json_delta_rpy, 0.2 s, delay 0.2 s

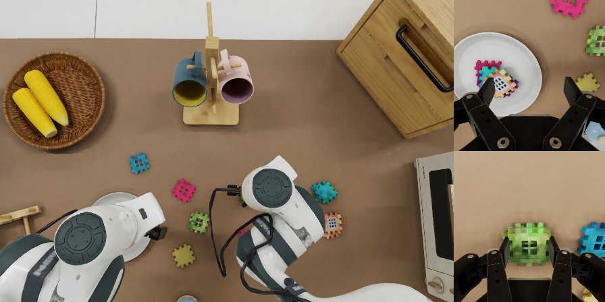R 503 -71 19, 0 2 -100, -6 -100 -2, 52. L 433 213 116, -1 2 -100, -32 -95 -2, 87. Camera 487 4 911, 15 -1 -99, -2 -100 1

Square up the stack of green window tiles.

{"right": {"position": {"x": -0.4, "y": 0.1, "z": -2.9}, "rotation": {"roll": 0.1, "pitch": 0.2, "yaw": 1.1}, "grip": 0.49}}
